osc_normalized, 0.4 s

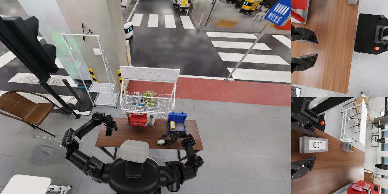R 344 -241 77, -19 84 -50, 97 22 0, 62. L 395 287 196, 0 0 -100, -13 99 0, 28. Camera -45 -56 1357, 62 2 -79, 5 -100 1

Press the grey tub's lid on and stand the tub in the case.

[-0.015, 0.058, -0.036, -0.001, 0.001, 0.000, -0.29, 0.000, 0.000, 0.000, 0.000, 0.000, 0.000, 0.43]
